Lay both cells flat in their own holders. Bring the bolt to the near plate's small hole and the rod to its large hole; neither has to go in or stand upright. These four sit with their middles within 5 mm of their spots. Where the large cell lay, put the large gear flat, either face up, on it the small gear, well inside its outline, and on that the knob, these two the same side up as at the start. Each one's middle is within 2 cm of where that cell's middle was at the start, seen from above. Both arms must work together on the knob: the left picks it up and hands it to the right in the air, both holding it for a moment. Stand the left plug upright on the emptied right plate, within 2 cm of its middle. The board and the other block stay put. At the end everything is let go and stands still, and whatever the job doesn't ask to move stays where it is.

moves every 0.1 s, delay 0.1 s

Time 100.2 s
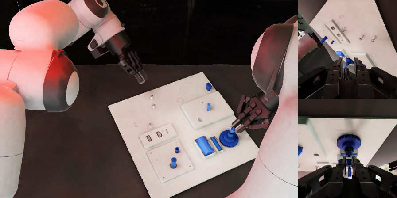C554 R568724384436570469543500410012e566593331 L495709422556560443526553581024e438624351

R499506500
R500504501
R500502502
R500501502
hold
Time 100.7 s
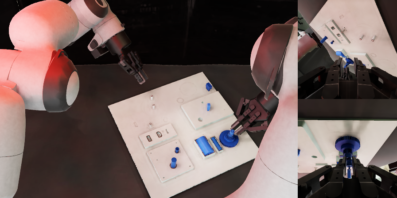C554 R568725383436570469543499410012e566594332 L495709422556560443526553581024e438624351

hold
hold
hold
hold
R500499500500500500520
R500499500500500500520
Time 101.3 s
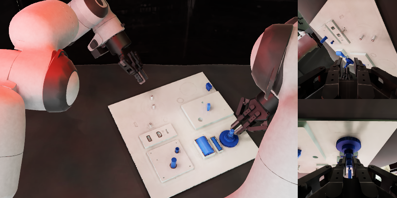C554 R568726384436571469543500410012e566594332 L495709422556560443526553581024e438624351

R500499500500500500519
R500499500500500500511
R504495502
R508490503
R517481507
